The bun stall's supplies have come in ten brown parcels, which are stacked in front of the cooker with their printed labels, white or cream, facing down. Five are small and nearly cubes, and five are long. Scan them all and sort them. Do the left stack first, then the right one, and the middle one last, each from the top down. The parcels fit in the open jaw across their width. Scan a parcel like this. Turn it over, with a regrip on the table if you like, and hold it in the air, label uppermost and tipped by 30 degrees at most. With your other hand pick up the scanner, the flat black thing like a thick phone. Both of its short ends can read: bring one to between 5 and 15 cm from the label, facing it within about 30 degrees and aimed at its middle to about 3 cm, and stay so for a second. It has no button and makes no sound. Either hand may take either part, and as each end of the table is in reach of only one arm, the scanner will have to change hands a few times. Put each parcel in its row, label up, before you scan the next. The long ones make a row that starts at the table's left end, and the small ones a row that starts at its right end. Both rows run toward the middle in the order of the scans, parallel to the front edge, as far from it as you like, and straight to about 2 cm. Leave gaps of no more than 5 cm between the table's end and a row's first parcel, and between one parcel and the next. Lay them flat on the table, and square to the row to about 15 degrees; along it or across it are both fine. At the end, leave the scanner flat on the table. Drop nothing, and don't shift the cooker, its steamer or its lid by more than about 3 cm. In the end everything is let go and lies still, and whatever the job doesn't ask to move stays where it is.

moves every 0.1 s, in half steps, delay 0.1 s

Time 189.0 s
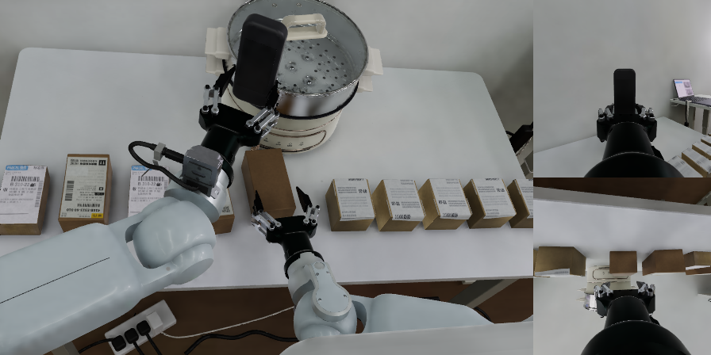C556 R537707381482527595402500481082e636663291 L518641390533500594594500467062e420627269

R496514502503500501500
R496514502
R496516502
R495512503
R495512503
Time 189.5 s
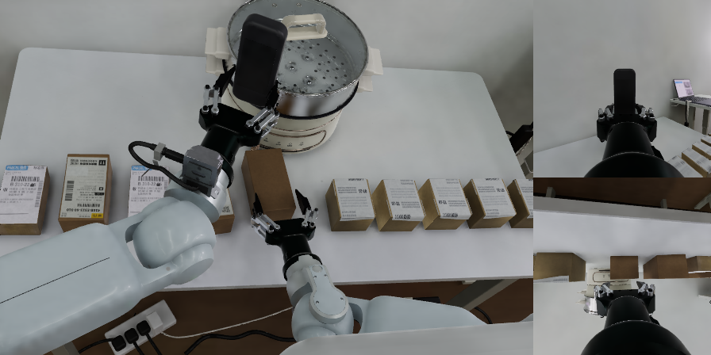C556 R537711382482526595402500481082e634664291 L518641390533500594594500467062e420627269

R495512503
R496514502
R496514502
R496514502
R495512503
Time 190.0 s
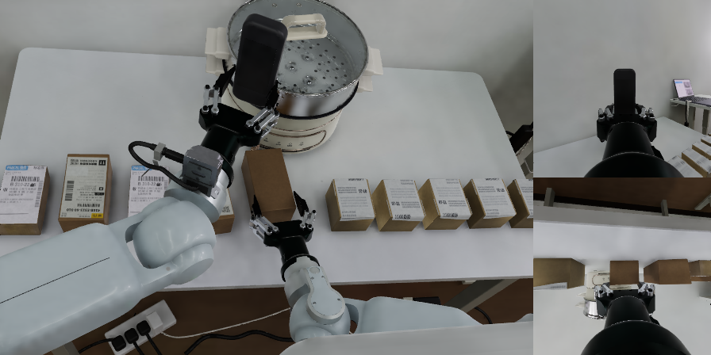C556 R537714383482526595402500481082e633664291 L518641390533500594594500467062e420627269

R495512503
R496512502
R496514502
R496514502
R496514502
